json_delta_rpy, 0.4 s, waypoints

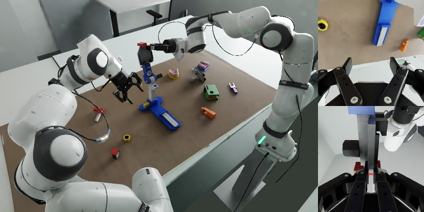R 621 6 364, 8 97 22, -95 1 30, 9. L 452 191 234, -32 -41 -85, 19 -91 36, 78. Camera -175 522 868, 57 -42 -70, -59 -81 0

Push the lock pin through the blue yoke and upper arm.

{"right": {"position": {"x": 8.3, "y": 0.8, "z": -3.1}, "rotation": {"roll": 0.4, "pitch": 3.1, "yaw": 0.4}, "grip": 0.00}, "left": {"position": {"x": -0.3, "y": 0.4, "z": -0.4}}}
